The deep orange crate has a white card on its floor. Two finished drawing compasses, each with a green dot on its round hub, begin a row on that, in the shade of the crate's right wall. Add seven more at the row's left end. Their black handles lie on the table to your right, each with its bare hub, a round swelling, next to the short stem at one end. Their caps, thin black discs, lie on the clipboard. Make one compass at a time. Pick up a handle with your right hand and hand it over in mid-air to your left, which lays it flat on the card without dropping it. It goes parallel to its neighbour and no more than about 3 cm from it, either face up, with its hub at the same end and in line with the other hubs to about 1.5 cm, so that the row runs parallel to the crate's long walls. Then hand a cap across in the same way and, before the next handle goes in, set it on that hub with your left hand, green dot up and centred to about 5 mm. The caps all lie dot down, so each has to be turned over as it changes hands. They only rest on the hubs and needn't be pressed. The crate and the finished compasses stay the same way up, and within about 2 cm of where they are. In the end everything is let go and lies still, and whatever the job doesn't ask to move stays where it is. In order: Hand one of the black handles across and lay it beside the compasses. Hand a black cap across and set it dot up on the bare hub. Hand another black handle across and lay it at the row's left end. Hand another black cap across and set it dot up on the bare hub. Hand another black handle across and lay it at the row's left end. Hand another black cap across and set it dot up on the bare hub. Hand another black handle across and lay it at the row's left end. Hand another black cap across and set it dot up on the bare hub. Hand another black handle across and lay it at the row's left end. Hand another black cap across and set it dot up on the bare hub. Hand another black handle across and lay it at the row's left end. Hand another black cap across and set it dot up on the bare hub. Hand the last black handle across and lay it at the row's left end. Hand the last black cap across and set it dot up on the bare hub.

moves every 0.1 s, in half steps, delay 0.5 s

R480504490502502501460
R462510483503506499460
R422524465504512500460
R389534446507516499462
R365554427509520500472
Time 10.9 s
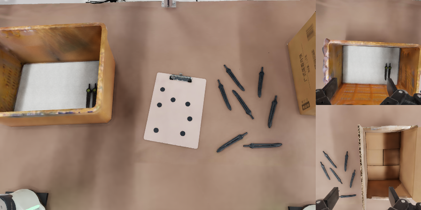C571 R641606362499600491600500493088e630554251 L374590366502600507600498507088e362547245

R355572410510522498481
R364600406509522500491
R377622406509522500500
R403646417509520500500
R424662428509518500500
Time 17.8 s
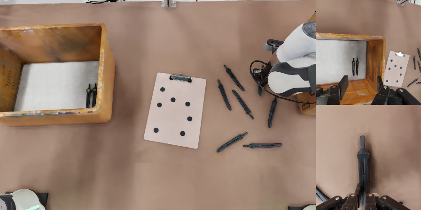C571 R598707345500600502596500473012e619560259 L401600362540592502592460506055e362546241

R364368446507490562490 L587530470505502460500
R352388443508492567490 L587530470505502460500
R348398441510492568490 L587528470504502462500
R347404444510492568490 L586528472504502462500
R342404449511492571490 L587528475504502462500
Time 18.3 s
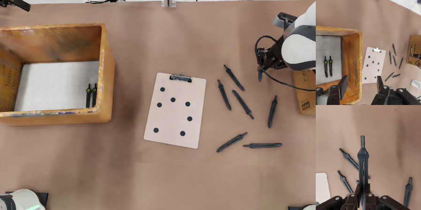C571 R581674345478597504594522474012e620551243 L418606358562578500578438505055e362545238

R338406458513490572490 L586528476504500462500
R333406467514488574490 L587532479504500462500
R330408476514484574490 L588534482504500462500
R324410489516482575490 L587534484504500462500
R318412504519482577490 L589534485504500462500
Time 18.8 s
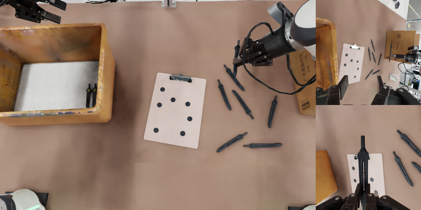C571 R551656340438578509575562477012e619547234 L435611353581559499559420503055e363545238

R316414514521484578490 L588532486504500462500
R327420518520488575490 L583532486503500463500
R340422519518490570490 L581528487504500466500
R367430520517494560490 L574522486503502468500
R389432520516498553490 L569516488503502472500
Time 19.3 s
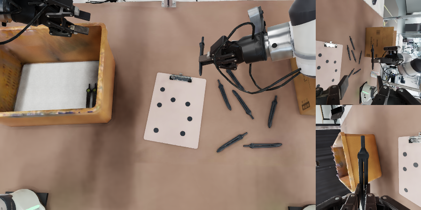C571 R519640334410542507541590486012e616549238 L451617348593536498537407502055e365546242

R421440518512502542490 L563510492503502477500
R446448518511502532490 L559506494503502481500
R470456514509504522490 L553500498502500487500
R485460512507504517490 L548494502503500490500
R493462510507504513490 L542492506503500495500
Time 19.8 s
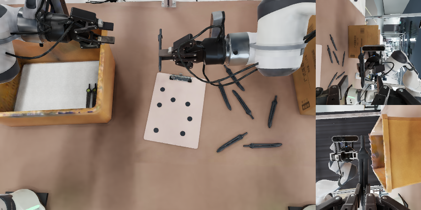C571 R489630334400503501503600496012e611557253 L467624345599516498516401501055e368549250

R496462507508504511490 L536492509
R497464505508504511490 L528494512
R498466504506504510490 L522496514
R499474502504502509490 L518498514
R502482501504502506490 L515498514
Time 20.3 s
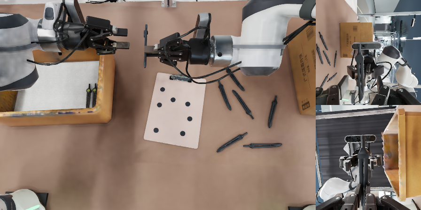C571 R484629335400496501496600497012e610561258 L475625343599510497510400501055e370550254

R504488500 L513498514
R506494501 L512498513
R504498500 L512498511
R505500498 L512498511
R502500496 L511500510
